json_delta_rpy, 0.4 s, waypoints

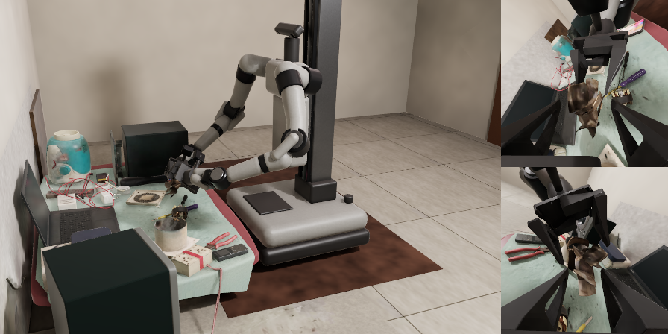R 507 -21 190, 40 90 -16, 85 -30 42, 52. L 510 22 207, 30 -88 -36, -77 0 -64, 83. Base. Camera 885 1693 873, -35 -87 -34, -93 37 0

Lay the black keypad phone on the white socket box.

{"right": {"position": {"x": 0.0, "y": -0.1, "z": -0.1}, "grip": 0.13}, "left": {"position": {"x": -9.4, "y": 30.9, "z": 8.9}, "rotation": {"roll": 0.6, "pitch": 0.2, "yaw": 0.0}}, "base": {"forward": 0.0, "left": 0.0, "turn_left": -0.1}}
